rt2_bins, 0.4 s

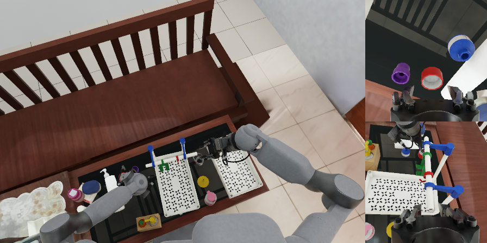R 468 -26 311, 10 58 -81, 95 19 25, 34. L 432 367 64, 33 37 -87, -76 65 -1, 69. Camera 65 52 1461, 44 -1 -90, -3 -100 -1

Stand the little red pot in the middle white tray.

0 128 128 128 128 128 128 156 133 134 114 128 128 128 52
